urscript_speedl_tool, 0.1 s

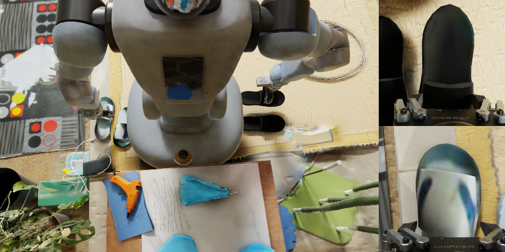R -467 1422 509, -8 99 14, 100 8 -1, 96. L 415 1342 598, 2 100 7, -3 -7 100, 72. Camera 1441, 1 95 31, 100 -1 0

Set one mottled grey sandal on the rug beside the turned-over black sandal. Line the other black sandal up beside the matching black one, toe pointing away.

speedl(in_tool([0.002, 0.016, 0.004, 0.03, -0.01, -0.02]), a=5) # right
rq_move(117) # right
speedl(in_tool([0.005, -0.009, 0.020, 0.00, 0.00, 0.00]), a=5) # left
rq_move(175) # left
